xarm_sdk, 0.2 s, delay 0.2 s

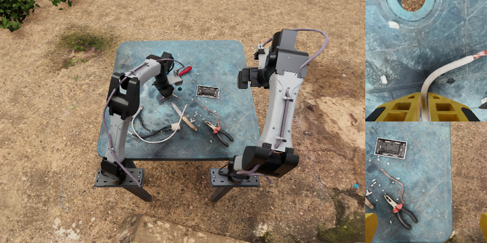R 271 -302 318, 48 -2 -88, -1 -100 2, 94. L 428 58 35, 5 -9 -99, -82 -58 1, 5. Camera -192 -46 885, 47 2 -88, 0 -100 -2
right.set_servo_cartesian([270.6, -301.6, 317.8, 178.7, -28.4, -0.1])
right.set_gripper_position(850)
left.set_servo_cartesian([428.4, 58.3, 34.8, 179.5, -6.1, -54.7])
left.set_gripper_position(49)

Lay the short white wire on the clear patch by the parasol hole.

right.set_servo_cartesian([270.6, -301.6, 317.9, 178.7, -28.5, -0.1])
left.set_servo_cartesian([433.9, 25.7, 35.9, 180.1, -9.0, -62.0])
left.set_gripper_position(0)
